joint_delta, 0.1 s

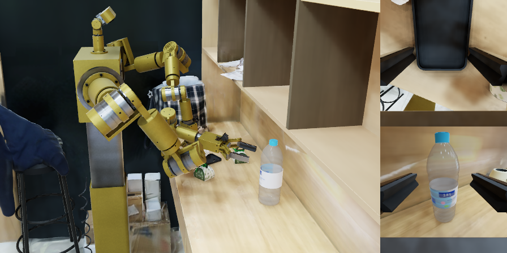R joints -56 89 27 -97 -60 119 71, 536 -302 196, 84 -52 -14, -53 -85 -3, 90. L joints -17 108 43 -77 -113 57 -126, 356 49 4, 15 7 -99, 47 -88 1, 89. Camera 81 -1767 868, 13 93 -34, 99 -14 0

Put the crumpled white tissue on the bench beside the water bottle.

R500500500500500500500501 L476499481490489515498502
